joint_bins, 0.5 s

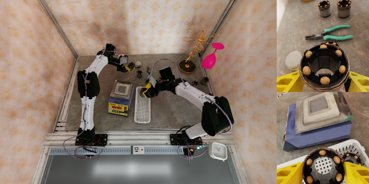R joints 25 88 58 -24 -41 -26, 285 -46 152, 12 78 -61, 92 -31 -22, 50. L joints -8 139 124 -48 53 75, 515 71 126, 12 -83 -54, -97 2 -24, 49. Camera -115 3 852, 49 0 -87, 0 -100 0

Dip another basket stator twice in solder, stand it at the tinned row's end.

117 155 168 91 110 83 19 128 143 116 138 128 109 22
